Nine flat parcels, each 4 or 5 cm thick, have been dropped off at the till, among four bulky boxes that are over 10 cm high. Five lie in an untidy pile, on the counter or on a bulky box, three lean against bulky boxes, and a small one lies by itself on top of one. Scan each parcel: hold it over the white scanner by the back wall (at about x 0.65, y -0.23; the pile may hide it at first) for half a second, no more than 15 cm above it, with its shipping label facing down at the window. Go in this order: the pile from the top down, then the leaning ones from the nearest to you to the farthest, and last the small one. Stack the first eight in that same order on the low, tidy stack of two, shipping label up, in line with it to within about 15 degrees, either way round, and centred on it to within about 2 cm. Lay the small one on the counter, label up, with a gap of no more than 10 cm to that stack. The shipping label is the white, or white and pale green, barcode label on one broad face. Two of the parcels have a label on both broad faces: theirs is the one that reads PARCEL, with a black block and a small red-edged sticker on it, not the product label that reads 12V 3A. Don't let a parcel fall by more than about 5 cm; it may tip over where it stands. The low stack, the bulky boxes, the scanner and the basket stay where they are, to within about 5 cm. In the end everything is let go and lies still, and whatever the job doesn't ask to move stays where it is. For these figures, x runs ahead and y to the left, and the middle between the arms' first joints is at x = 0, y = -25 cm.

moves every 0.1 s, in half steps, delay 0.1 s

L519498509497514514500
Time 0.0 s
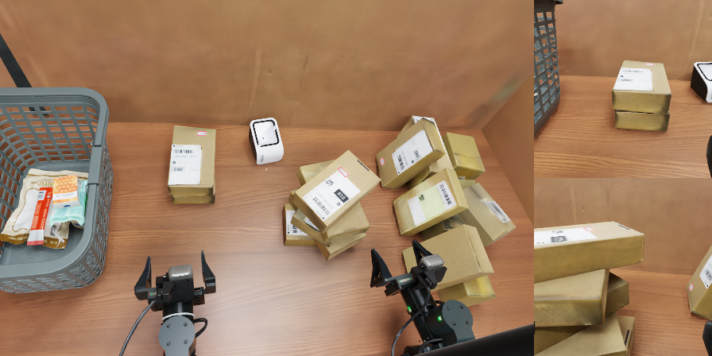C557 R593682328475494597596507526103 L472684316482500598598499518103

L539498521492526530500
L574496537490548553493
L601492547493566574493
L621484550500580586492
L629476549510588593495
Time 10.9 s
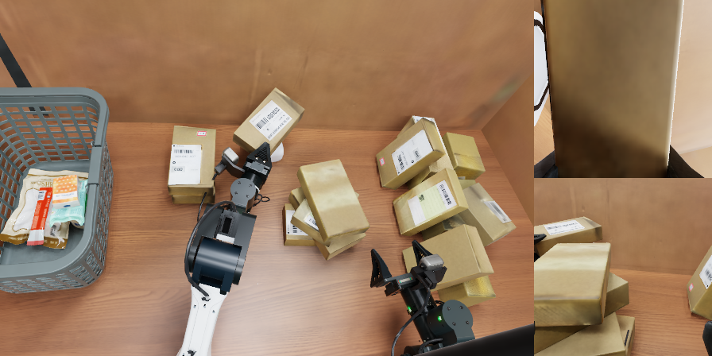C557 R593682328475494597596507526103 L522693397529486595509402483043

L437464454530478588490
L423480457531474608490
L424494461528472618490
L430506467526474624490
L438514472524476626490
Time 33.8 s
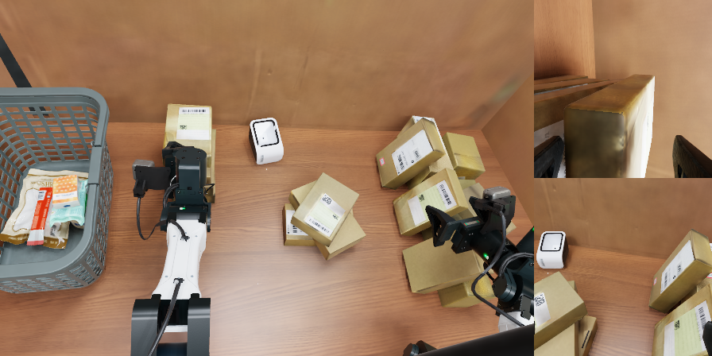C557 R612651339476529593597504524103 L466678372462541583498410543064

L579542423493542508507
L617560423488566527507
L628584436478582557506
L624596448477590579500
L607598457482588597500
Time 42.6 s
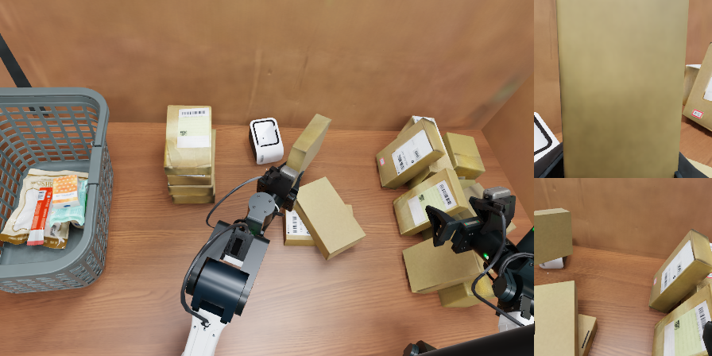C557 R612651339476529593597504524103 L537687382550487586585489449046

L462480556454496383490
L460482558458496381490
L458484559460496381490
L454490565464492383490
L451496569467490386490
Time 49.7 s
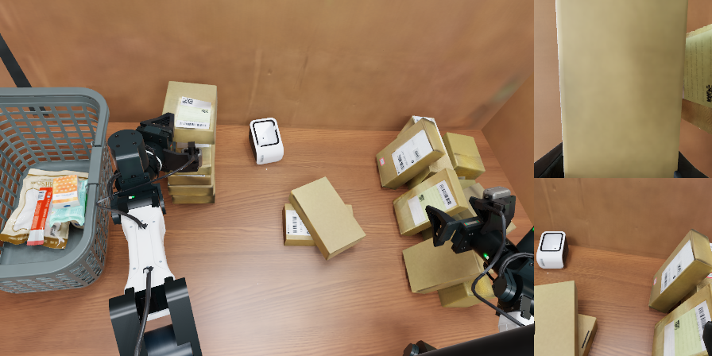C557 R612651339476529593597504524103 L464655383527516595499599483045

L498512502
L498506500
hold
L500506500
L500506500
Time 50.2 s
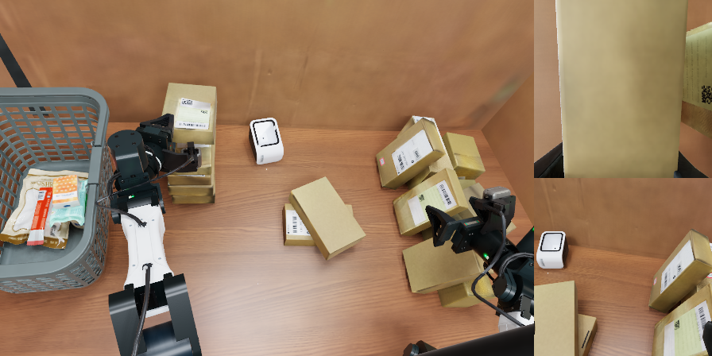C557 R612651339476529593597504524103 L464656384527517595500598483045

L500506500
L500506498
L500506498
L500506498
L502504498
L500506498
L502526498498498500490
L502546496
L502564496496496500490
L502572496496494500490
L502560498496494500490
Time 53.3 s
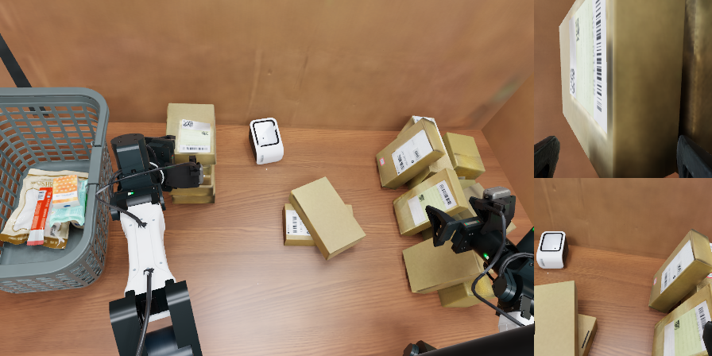C557 R612651339476529593597504524103 L465670376525545586504588453069

L594470412518492463505
L622506414502484432507
L629532424488478409500
L618556436473470394505
L608564441465466389500
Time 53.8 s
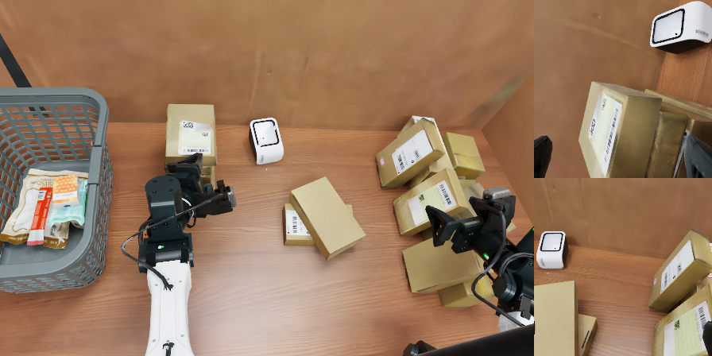C557 R612651339476529593597504524103 L486665360533525591532588464079

L602564447463464387505
L598562446461464385500
L594566446457464385505
L592566446453464387500
L590566448451464389505
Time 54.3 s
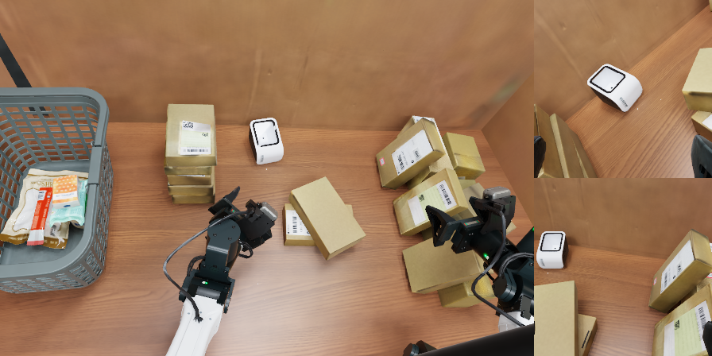C557 R612651339476529593597504524103 L513677348540518590582537456086

L587568450449464388500
L585580451445464392505
L585586449441464394500
L583586453441462396500
L579584457441458398500
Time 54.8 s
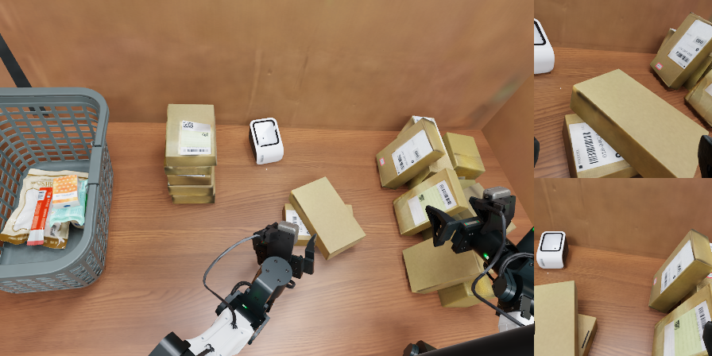C557 R612651339476529593597504524103 L539689336544516589585462464093

L570588467442454400500
L570580478447448398500
L562570502455442395500
L551566513459438395500
L527554518468444412500
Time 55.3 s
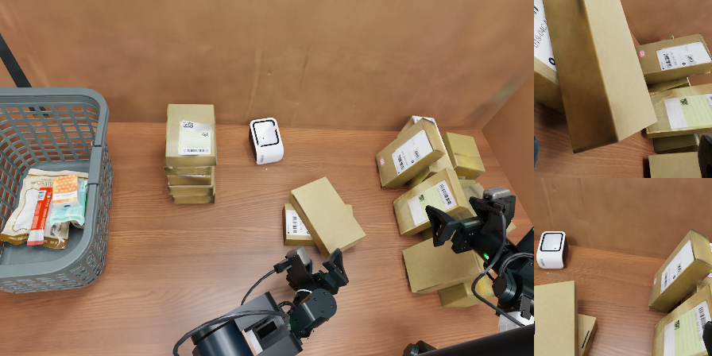C557 R612651339476529593597504524103 L560707328537522591546411502093

L511538517477452426500
L497516512489466453500
L493508508496478476500
L492504501499486492500
L496504500500490500500
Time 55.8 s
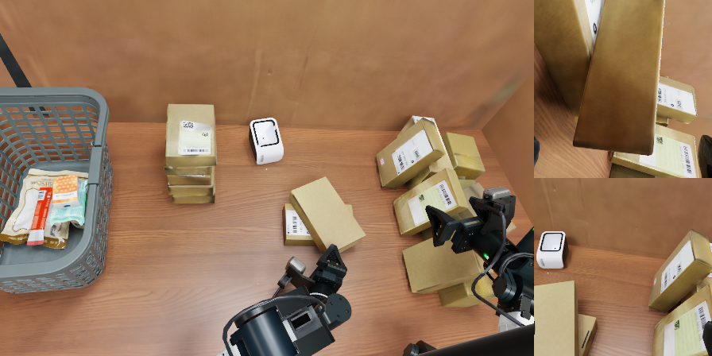C557 R612651339476529593597504524103 L564713330526521594507402520093

L496506498500492504500
L498506498502494506500
L496508498499496508500
L496508500500498506500
hold
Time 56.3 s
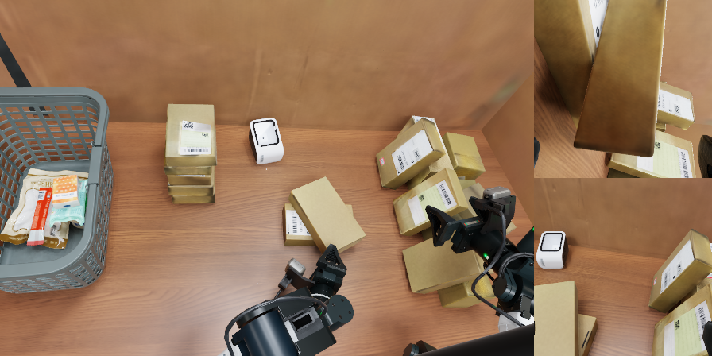C557 R612651339476529593597504524103 L564713330522521595506402521093

hold
hold
hold
L509502515
L514504531
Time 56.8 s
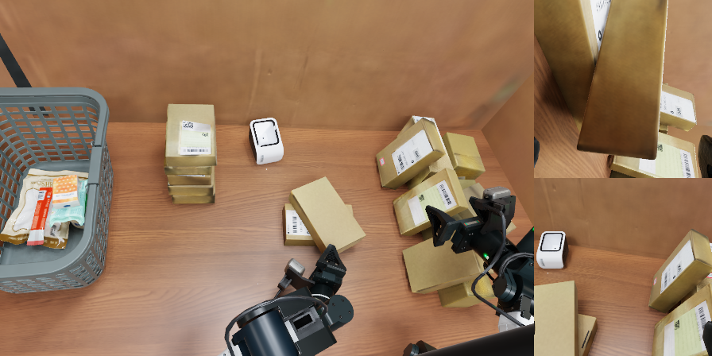C557 R612651339476529593597504524103 L564714330522521595506402521093

L519506543
L515510551
L515512551
L517512547
L512508531
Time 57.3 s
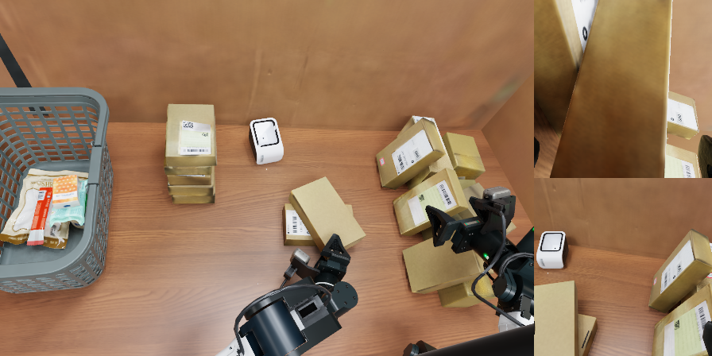C557 R612651339476529593597504524103 L567714339520520596506402520093

L507506516
L502504506
L500506504
L500506506
L500506506
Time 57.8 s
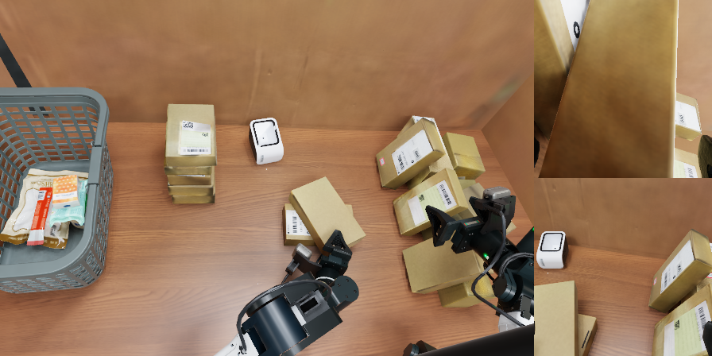C557 R612651339476529593597504524103 L569715341521521596506402520093

L500504504
hold
hold
hold
hold
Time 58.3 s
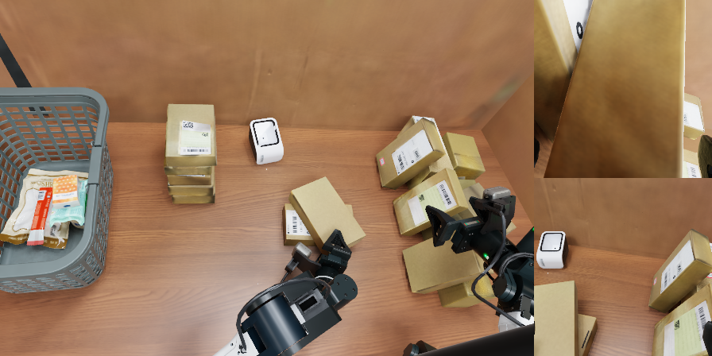C557 R612651339476529593597504524103 L569715341522522595507402521093

hold
L498492500504498500490
L498486500508498499490
L498476498512498497473
L496474496514498497478
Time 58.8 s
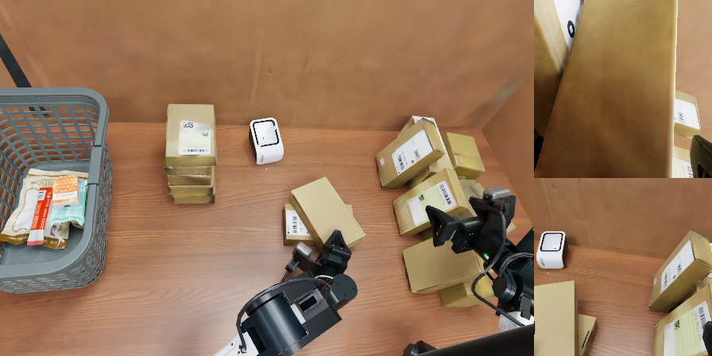C557 R612651339476529593597504524103 L569714342523519595506402518078

L494480494512498501479
L493486491510498503489
L493494491506498502492
L490502493
L490506493502496504480
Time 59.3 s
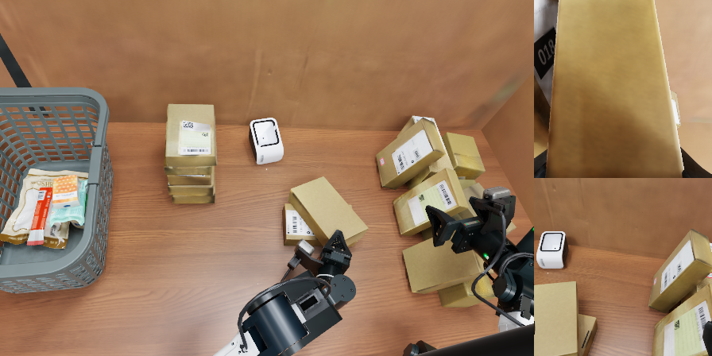C557 R612651339476529593597504524103 L570709342524512596503401511050

L492506493502496502481
L492504493502496502460
L492502493500496502460
L492478493500496502460
L492452493
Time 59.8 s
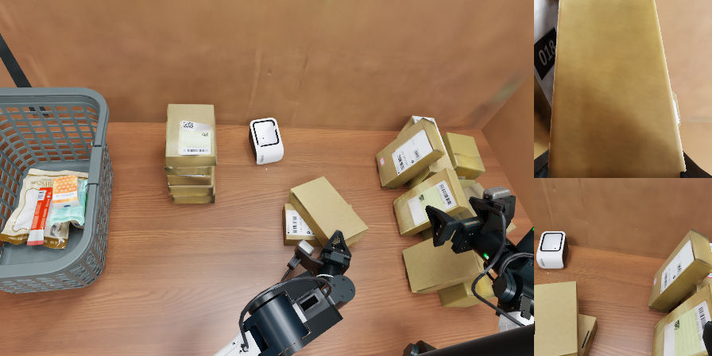C557 R612651339476529593597504524103 L570709342524511596504401511049

L477426519508492503490
L463404544516486497490
L442394584526480500490
L430386618534476502490
L425392635534476498490
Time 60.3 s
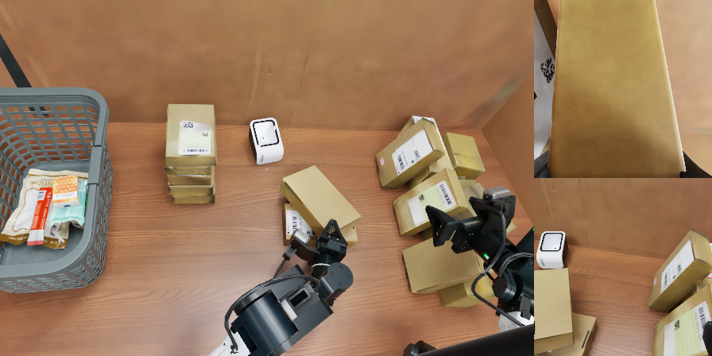C557 R612651339476529593597504524103 L563703351516509598509401508049

L429412638530478498490
L431450634524482498490
L431470632520484495490
L433478630522486495490
L436476626524486496490
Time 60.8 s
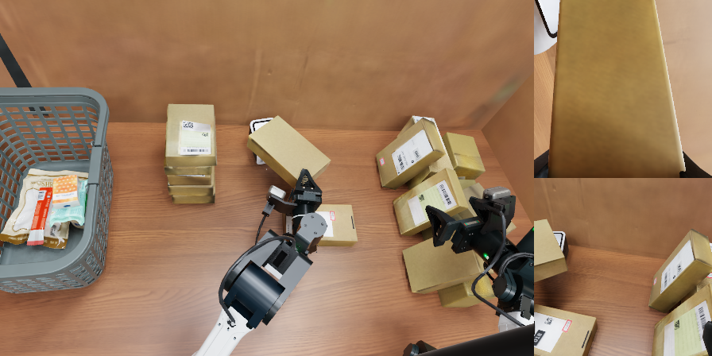C557 R612651339476529593597504524103 L544694381495494600507400495049

L453484599520488497490
L469492574516490497490
L494482538512496497490
L507472516512502497490
L508462505510502497490
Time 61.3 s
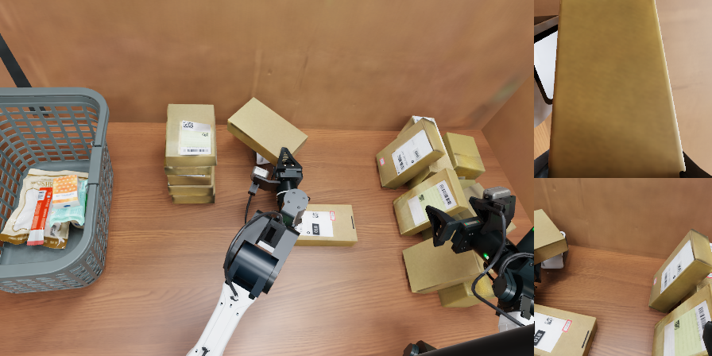C557 R612651339476529593597504524103 L534699398484489598508401490049

L508462505510502497490
L508464503510502497490
L508464503510502497490
L508468503508502497490
L506478500506502498490
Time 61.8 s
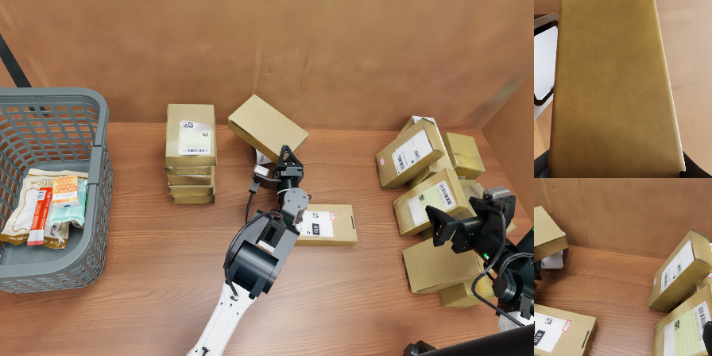C557 R612651339476529593597504524103 L535696399484486598507401487049

L504484500
L506486498
L504490500
L504492500
L502492500
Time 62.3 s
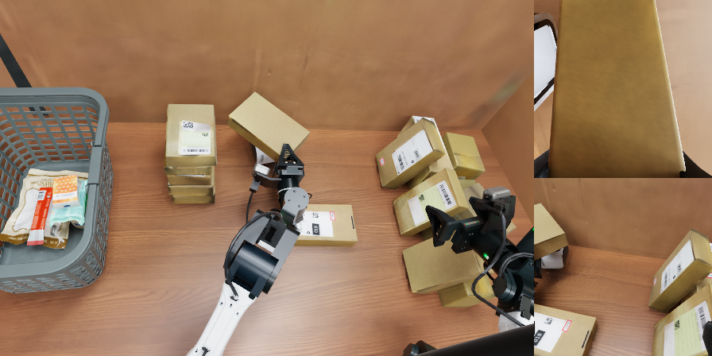C557 R612651339476529593597504524103 L535695399484485598507401486049

L502492500
L500494500
L500494500
L500494500
L500494500
L500494500
L500496498
L500496498
L498496500
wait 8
L509478491499502518490
L515458483496504536490
L512426471492496566490
L509410460488488587490
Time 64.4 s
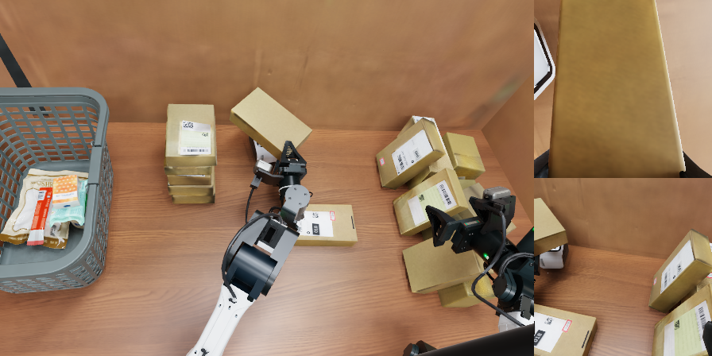C557 R612651339476529593597504524103 L535690399486484598516402486049

L493404457481472601490
L475406456477458607490
L450418461469448610490
L434430466463442610490
L430434471461442610490
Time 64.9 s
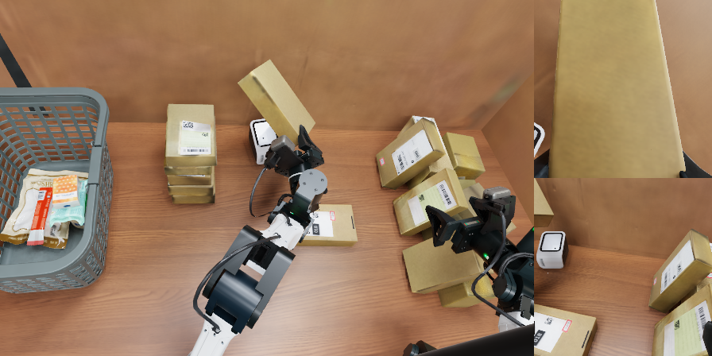C557 R612651339476529593597504524103 L533666391481486597570429504049

L431428475461444608490
L435430478457450607490
L437434478451454605490
L437444478447460605490
L433450480445462603490
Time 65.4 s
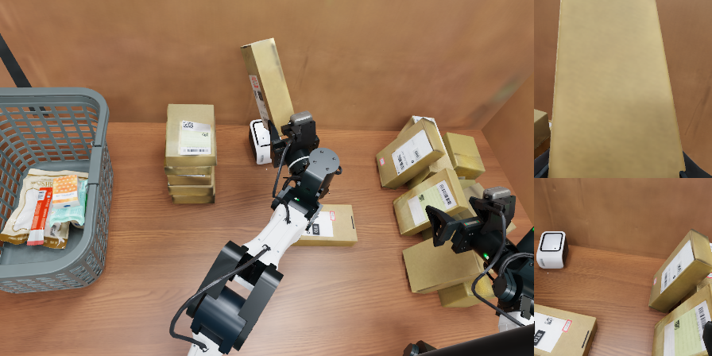C557 R612651339476529593597504524103 L522650386462492592593495538049

L433458480441466602490
L425464483437466602490
L415472484433466600490
L409476482431468598490
L393484479428466593490
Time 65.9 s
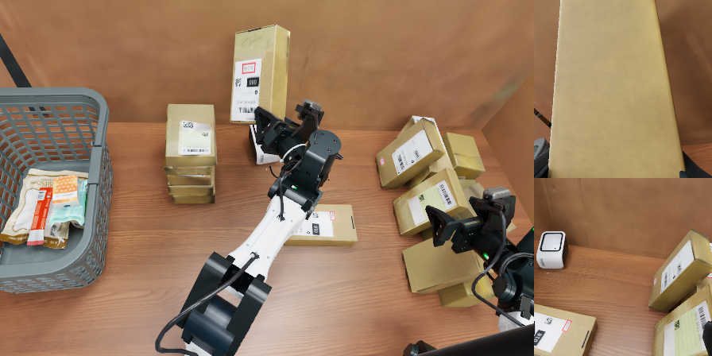C557 R612651339476529593597504524103 L512641384452499588566566537049

L379492476426466589490
L363506475427464581490
L353518472427462573490
L377534474436466560490
L407550476443472548490
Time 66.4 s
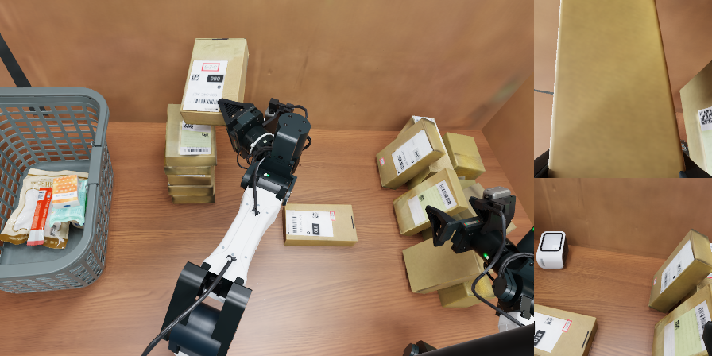C557 R612651339476529593597504524103 L490638381436506577516599505049

L449550483458482531490
L475542488473488518490
L485532491487490509490
L485530491492490503490
L485530491494488502490
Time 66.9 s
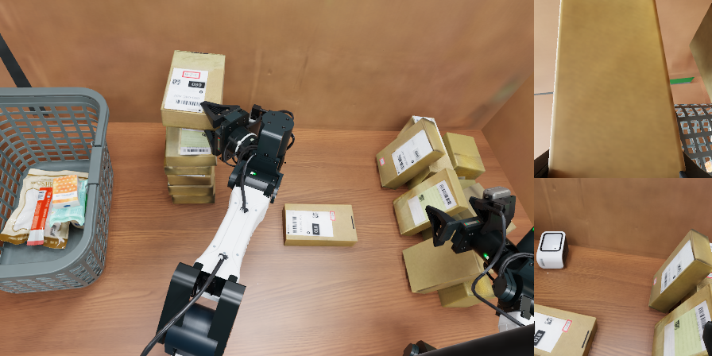C557 R612651339476529593597504524103 L483641380431509572499599487049

L485528491496488502490
L486524493498490500490
L490520495498492500490
L494512500
L498512502
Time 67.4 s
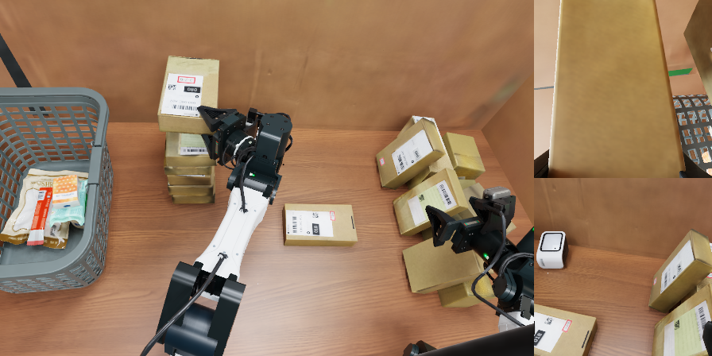C557 R612651339476529593597504524103 L481643379428509569499599485049

L500512504
L502512504
L502512504
L502512504
L502510504
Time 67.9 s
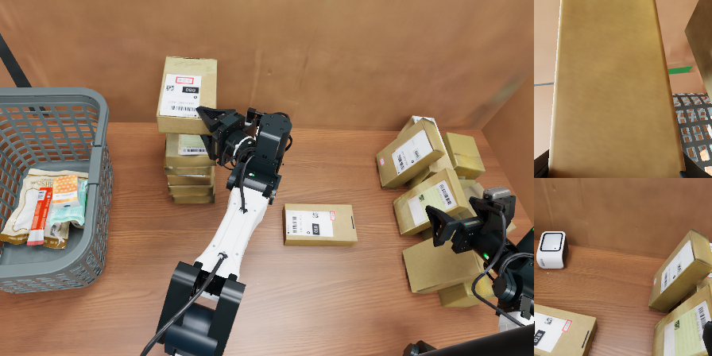C557 R612651339476529593597504524103 L481643379427509568499599486049

L502508504
L502504504
hold
hold
hold
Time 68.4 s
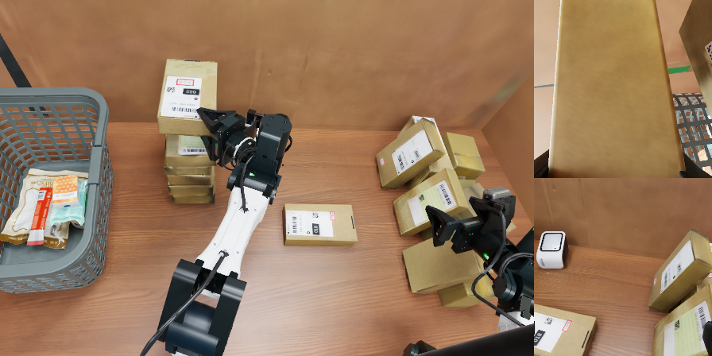C557 R612651339476529593597504524103 L481644379427510568499599484049

hold
L502520498
L504540496
L506560494500502500490
L509564493
L508552495
L510538497
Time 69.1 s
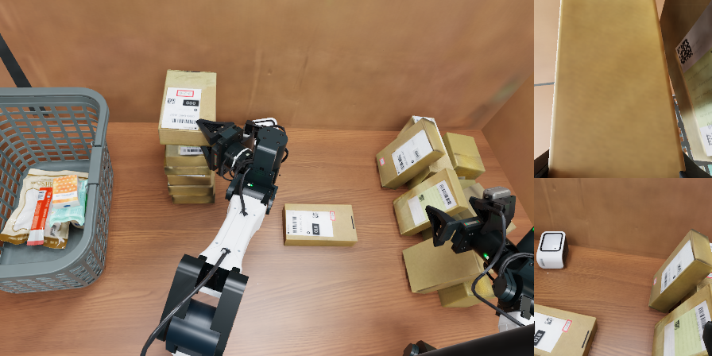C557 R612651339476529593597504524103 L480654378427510568499599485049

L508520499500504500514
L508508499
L508504501500504500505
L510508501498504500493
L510508503492504499504
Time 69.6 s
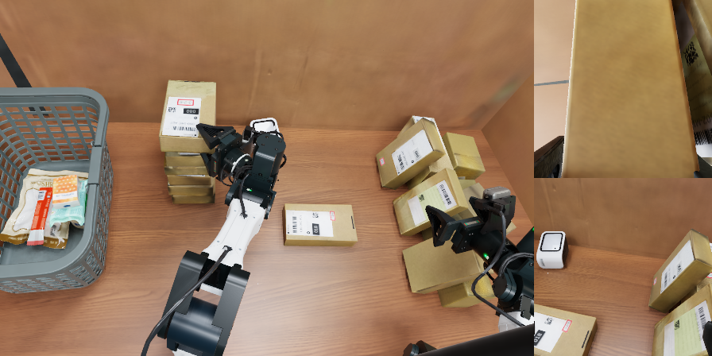C557 R612651339476529593597504524103 L480657378427510568500599485057

L510508505484504499500
L511500509476504498510
L511490517474504494507
L511488523472504492509
L510492527475502488506
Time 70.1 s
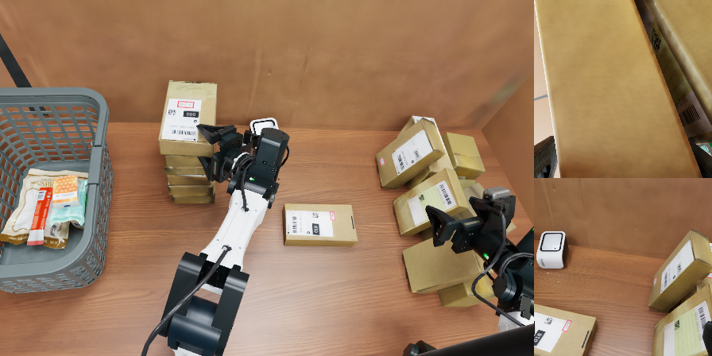C557 R612651339476529593597504524103 L480659378426523564497593463070

L510490525483502489500
L509492523491502487500
L509492519499502490500
L507492514503502492500
L507494490502502494500
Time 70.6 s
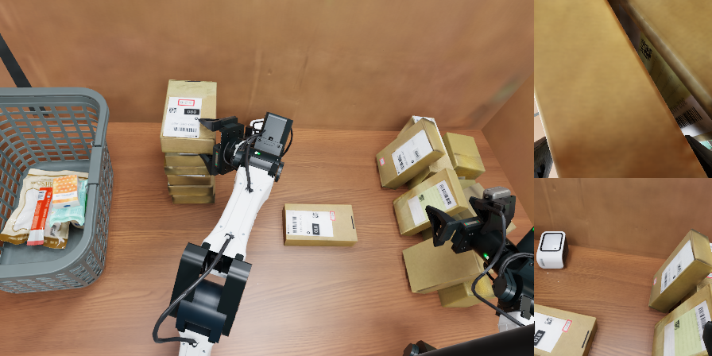C557 R612651339476529593597504524103 L481659380427534560500587450074

L506496468
L507496450
L508490434
L512484435513502489500
L518476439525502480500
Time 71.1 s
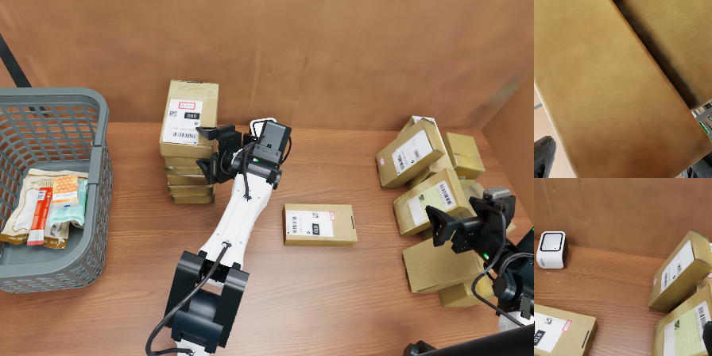C557 R612651339476529593597504524103 L480660374428536559502586449074

L528472434547502453490
L541476430565502432490
L558500440566504408486
L571524451563508392490
R493526512486496505489 L586562474546510379483
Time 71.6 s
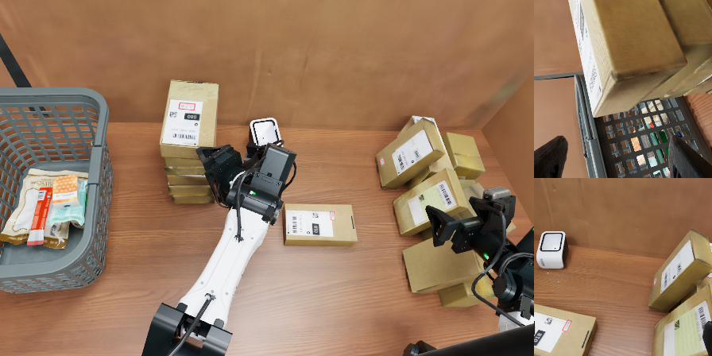C557 R612651339476529593597504524103 L484657360440537570532592479057

R486550523471492510489 L599588486530516372488
R477588541447486517472 L610610503513516367482
R472604554435482518477 L618622508499518366487
R470614560431480512467 L617626512485514365482
R470622562429478507477 L619632512473514366488
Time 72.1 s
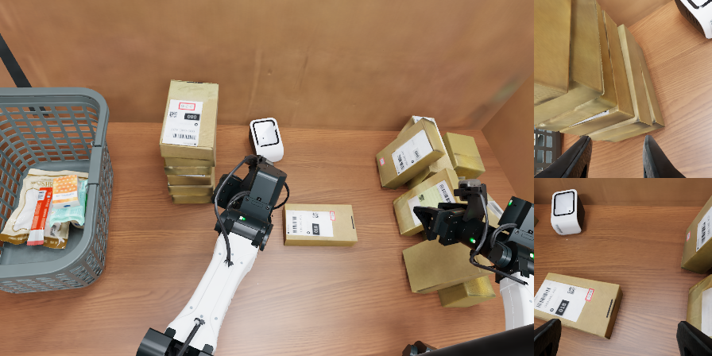C557 R608668345463555575593527526065 L498674359480555581588546491028

R468618562434476500467 L622640510459512367484
R468620564438474498477 L624642502448512368489
R468626562440474496470 L623632496438508372487
R466628560442474496480 L619624490432506375493
R464628556446474498486 L611612485425504383500
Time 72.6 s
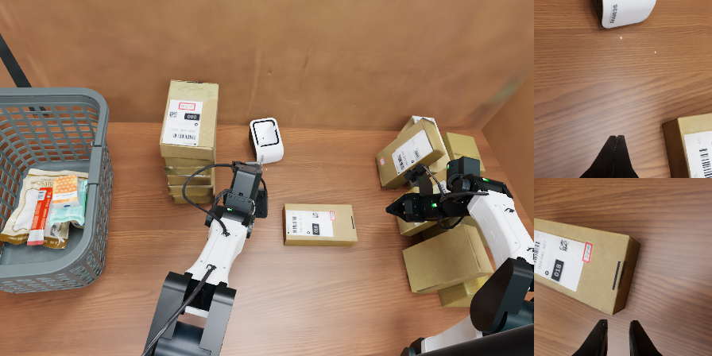C557 R601696357450582529587546520009 L514703365530568567594467491000

R461628552450476503500 L603596485423502389500
R465602538461482508500 L587562488434502407500
R468580526473486510500 L571528495447502424500
R477536515490490507500 L550496495469504450500
R483510513500492506500 L534482498484506469500
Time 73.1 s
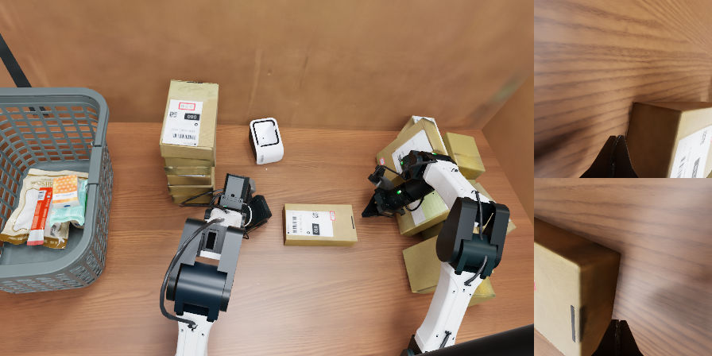C557 R595719365446584494583554512000 L528725364565564541562424521000

R486496507502494506500 L522480497495508482500
R486496505502496506500 L516484501499508488500
R486500501500496506500 L512490499501506490500
R486502501500496504500 L512492501501506492500
R488502501 L508494501500506494500
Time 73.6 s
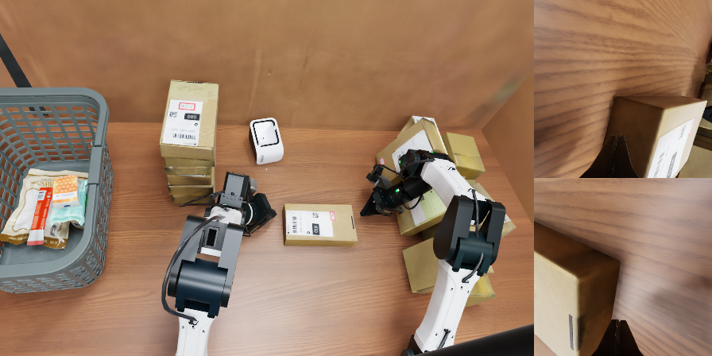C557 R595719366446584493583555513000 L531723363571560538554420524000

R492502501 L506496500
R496500502
hold
hold
hold
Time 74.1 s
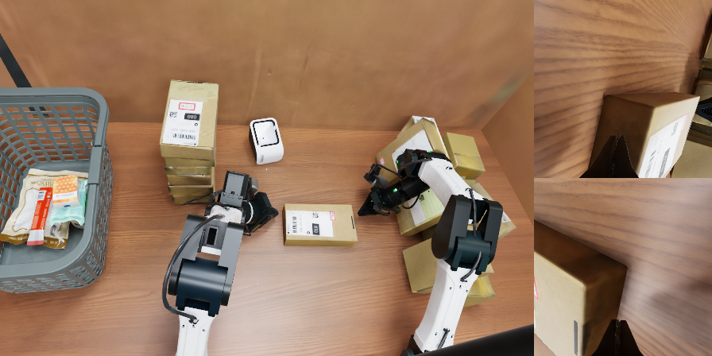C557 R593719366445583493582556514000 L532722363573558536553418523000

R490518497 L510516499
R480534495 L520528499
R473536490 L526530498
R469534482492502501500 L530528494
R467518484492504505500 L539512491498502500500
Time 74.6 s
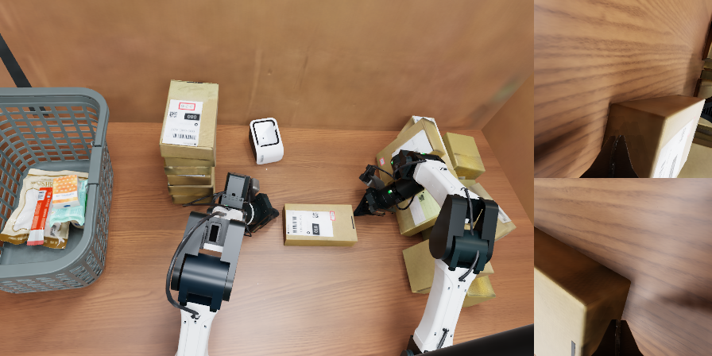C557 R590722366445583494581555517000 L534725364574557537552418521000

R463508484491504511500 L541500487498504498500
R457502481491502515500 L541494485500508494500
R449498481491502519500 L549488481501512492500
R441490480496498524500 L552480475507516488500
R435482478500494530500 L556472472511522485500
